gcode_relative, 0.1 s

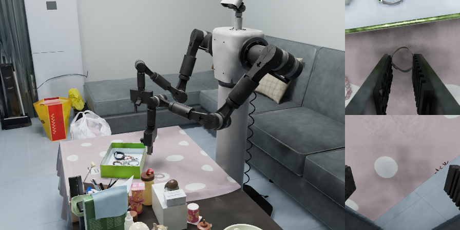R 465 -323 188, 1 0 -100, 72 -69 1, 80. L 518 31 80, 5 -4 -100, -50 -86 1, 18. Camera 984 1680 916, -32 -88 -34, -94 34 0

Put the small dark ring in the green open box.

T1 G91 G1 X0.0 Y0.0 Z0.0 A0.0 B0.0 C0.0 S79.9
T2 G91 G1 X12.4 Y-4.4 Z13.3 A-1.3 B-1.4 C0.0 S3.2
